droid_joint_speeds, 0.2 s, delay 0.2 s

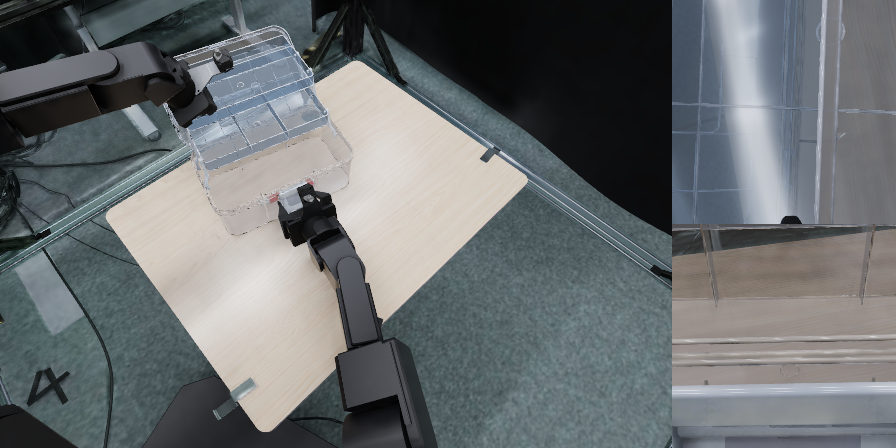R joints -37 0 46 -57 -24 19 9, 552 141 64, 55 80 -23, 83 -56 0, 66. L joints 83 -53 -90 81 71 -1 -58, 579 332 208, 49 -1 -87, -50 -82 -28, 0. Camera 182 -137 744, 45 22 -86, 45 -89 0

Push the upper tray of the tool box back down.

[0.00, 0.00, 0.00, 0.00, 0.00, -0.01, 0.00, 0.44, -0.12, 0.01, 0.09, 0.25, -0.22, 0.23, -0.10, 1.00]
